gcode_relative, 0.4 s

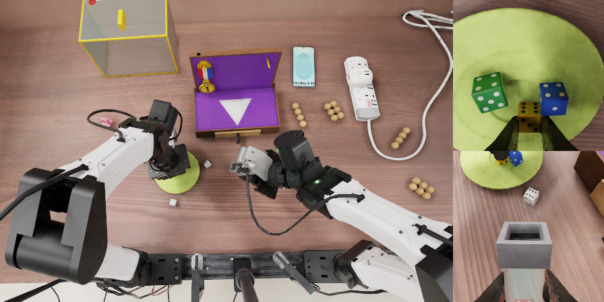R 228 -14 76, 23 66 -72, 94 -34 -1, 22. L 247 165 29, -7 -15 -99, 25 -96 13, 17. Camera 63 33 785, 30 0 -95, -1 -100 -1

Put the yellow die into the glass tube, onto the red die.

T1 G91 G1 X0.0 Y0.0 Z0.0 A0.0 B0.0 C0.0 S11.3
T2 G91 G1 X6.0 Y-0.7 Z17.0 A-0.1 B-3.0 C-0.1 S10.8
